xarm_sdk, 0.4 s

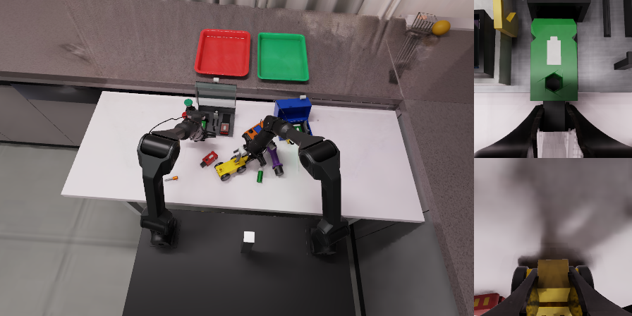R 309 1 32, -24 41 -88, -86 -51 0, 22. L 418 214 28, 43 0 -90, -4 -100 -2, 16. Camera -179 37 995, 46 0 -89, 5 -100 2
right.set_servo_cartesian([309.2, 1.4, 32.4, -179.8, 28.2, -58.9])
right.set_gripper_position(187)
left.set_servo_cartesian([417.7, 213.5, 28.0, -179.0, -25.5, -2.5])
left.set_gripper_position(135)

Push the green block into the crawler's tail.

right.set_servo_cartesian([309.2, 1.5, 32.4, -179.7, 28.1, -58.9])
right.set_gripper_position(0)
left.set_servo_cartesian([402.7, 211.8, 54.6, -179.5, -25.1, -3.1])
left.set_gripper_position(0)
